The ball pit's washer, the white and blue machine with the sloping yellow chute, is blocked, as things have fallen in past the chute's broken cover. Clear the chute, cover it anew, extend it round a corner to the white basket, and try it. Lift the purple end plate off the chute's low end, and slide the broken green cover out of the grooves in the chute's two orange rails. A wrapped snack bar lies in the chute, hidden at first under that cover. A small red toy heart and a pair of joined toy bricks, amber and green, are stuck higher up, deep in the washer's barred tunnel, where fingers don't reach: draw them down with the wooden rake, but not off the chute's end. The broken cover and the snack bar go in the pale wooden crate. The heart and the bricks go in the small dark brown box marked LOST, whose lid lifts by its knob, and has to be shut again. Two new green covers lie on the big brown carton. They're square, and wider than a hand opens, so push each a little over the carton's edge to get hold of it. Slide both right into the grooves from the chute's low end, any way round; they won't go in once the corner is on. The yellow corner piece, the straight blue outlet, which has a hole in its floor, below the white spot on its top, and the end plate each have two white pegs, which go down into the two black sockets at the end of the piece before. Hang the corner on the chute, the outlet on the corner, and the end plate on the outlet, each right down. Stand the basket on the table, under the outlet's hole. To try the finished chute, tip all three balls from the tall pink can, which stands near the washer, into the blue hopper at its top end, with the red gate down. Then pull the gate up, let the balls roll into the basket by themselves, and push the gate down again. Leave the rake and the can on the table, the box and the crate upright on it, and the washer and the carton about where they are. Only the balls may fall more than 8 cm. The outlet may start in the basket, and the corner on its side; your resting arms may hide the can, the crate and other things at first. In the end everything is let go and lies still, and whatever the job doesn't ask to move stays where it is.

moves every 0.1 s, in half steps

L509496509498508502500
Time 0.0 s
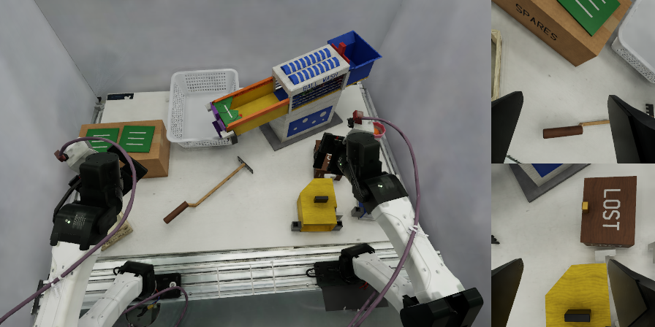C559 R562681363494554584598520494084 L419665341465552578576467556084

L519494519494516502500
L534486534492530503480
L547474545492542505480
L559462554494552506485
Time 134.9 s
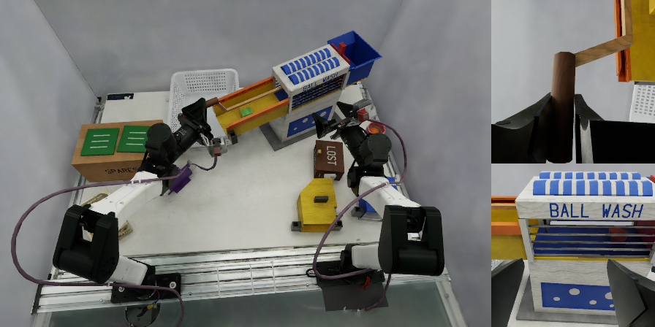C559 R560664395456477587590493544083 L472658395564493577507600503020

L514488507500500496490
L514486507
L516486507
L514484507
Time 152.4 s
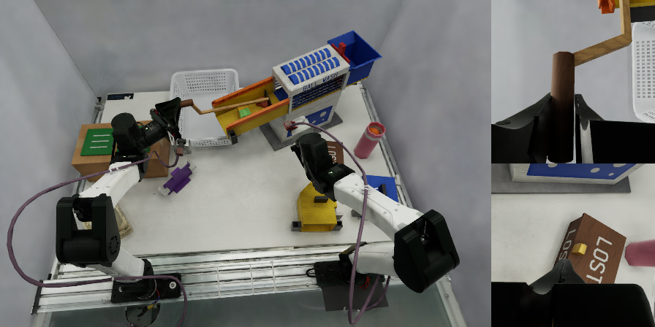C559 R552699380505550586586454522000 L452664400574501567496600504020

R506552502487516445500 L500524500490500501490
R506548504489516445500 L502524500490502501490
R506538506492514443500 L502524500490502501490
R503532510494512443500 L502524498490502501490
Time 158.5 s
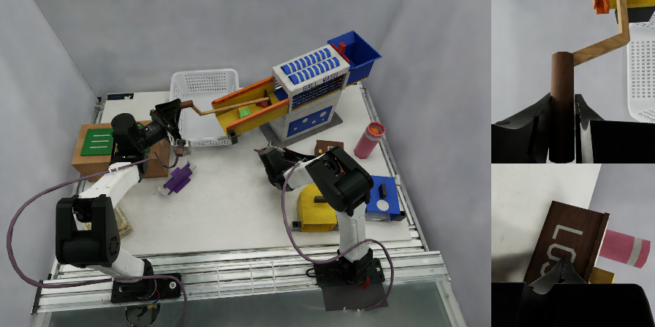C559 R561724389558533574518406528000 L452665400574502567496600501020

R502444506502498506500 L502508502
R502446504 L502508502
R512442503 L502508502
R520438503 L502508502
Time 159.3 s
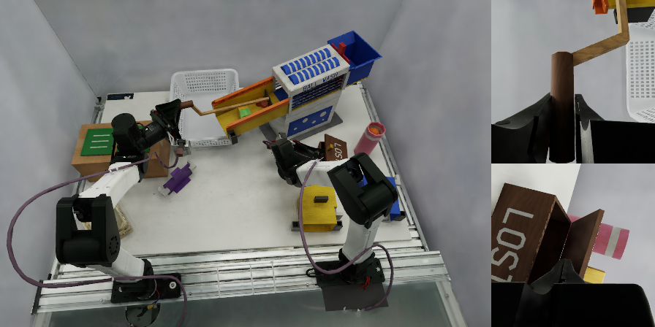C559 R570712388559534573519406529000 L452665400574502567496600501020

R566452496 L500504500
R558456502504494504500 L500504500
R548464505504492506500
R538472508506492506500 L500504500
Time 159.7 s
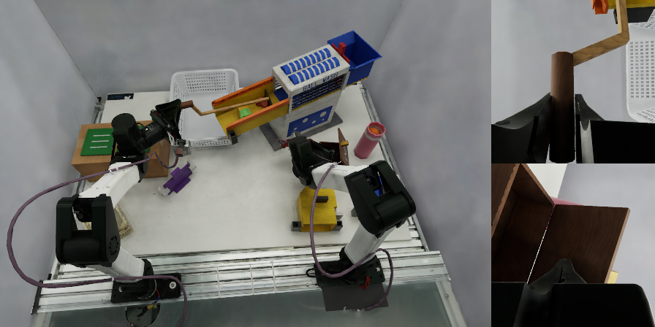C559 R580708386560535572518406530000 L452665400574502567496600501020

R523474509506492506500
R519476509508492506500
R515478509507492508500
R518478507507492508500
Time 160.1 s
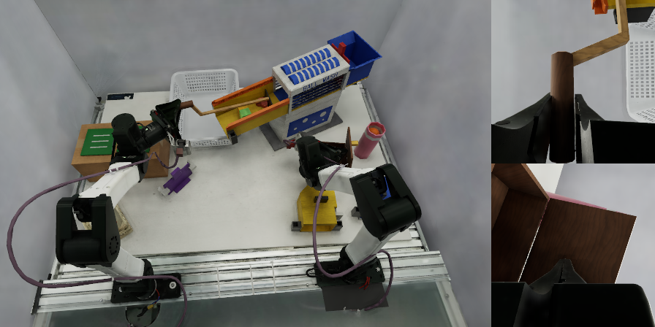C559 R585708385560535572518407531000 L452666400574502567496600501020

R517476509507494508500
R513478509508494506500
R511478509508494506500
R511476509510494507500
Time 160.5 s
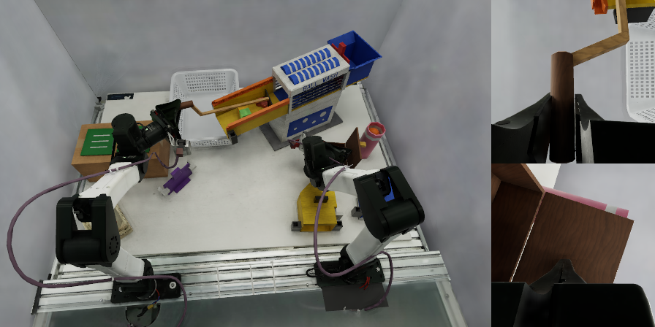C559 R588708385560536571518407531000 L452666400574502567496600501020

R509476509509494509500
R503476510509494509500
R497476510509492509500
R493478512510492507500
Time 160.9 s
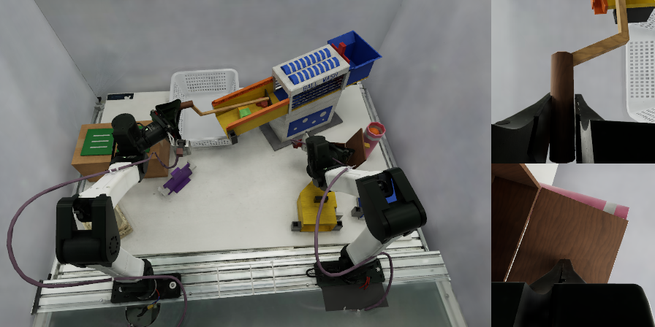C559 R590707385560536571518407531000 L452666400574502567496600501020

R493480512510492507500
R493480512509494509500
R493480512509494509500
R493480512509494509500
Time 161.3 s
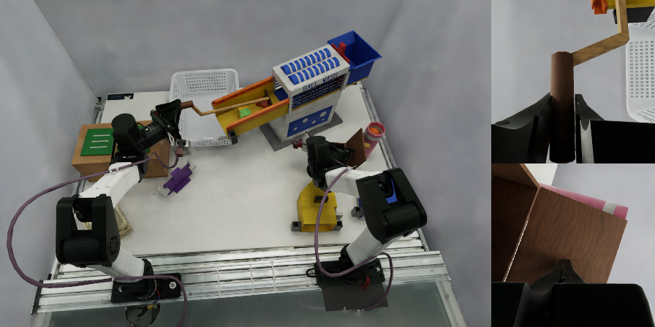C559 R590707385560535572518407531000 L452666400574502567496600501020

R493480512509494509500
R491480511509494509500
R491480511509494509500
R491480511509494509500
R493480512509494509500
R493480512509494509500
R493482510509494509500
R491484509508494506500
R491486509508494506500
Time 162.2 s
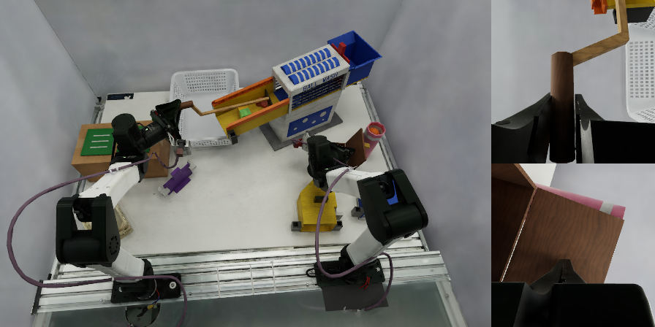C559 R590706385560535572518406530000 L452666400574502567496600501020

R491486509508494506500
R491486509508494506500
R491486509506494506500
R491488509506494506500
R494488508506496504500
R494492506506496504500
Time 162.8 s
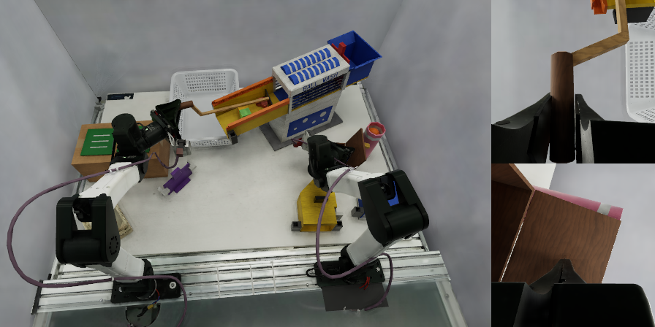C559 R590706385559535573519406530000 L452666400574502567496600501020

R496492506504496504500
R496492506504496504500
R496492506504496504500
R473476510504496506500
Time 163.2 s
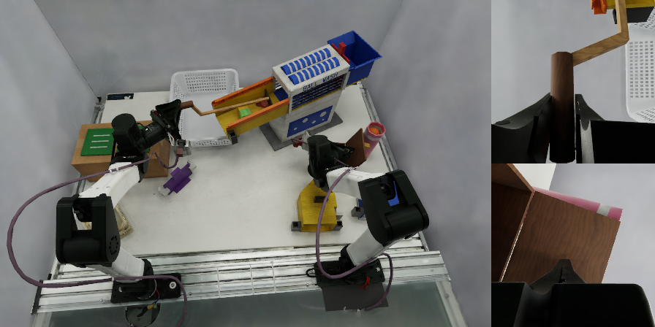C559 R589706386558535573519406529000 L452666400574502567496600501020

R451460517505496508500
R436436522509496521500 L507494488500496498490
R428414528516498535500 L511488477500492496490
R449426517516500533500 L512488475500492494490
